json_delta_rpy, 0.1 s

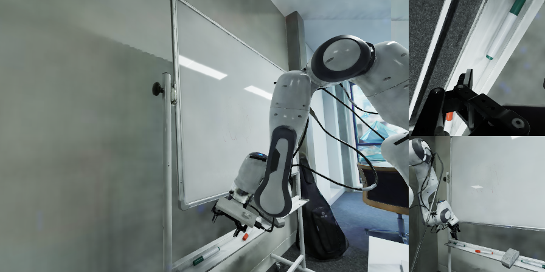R 571 134 124, 51 -1 -86, 80 39 46, 88. Camera 118 689 439, 70 -71 8, -71 -70 -3

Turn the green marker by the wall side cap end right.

{"arm": {"position": {"x": 0.4, "y": 6.8, "z": -1.6}, "rotation": {"roll": 0.9, "pitch": -0.8, "yaw": -1.4}}}
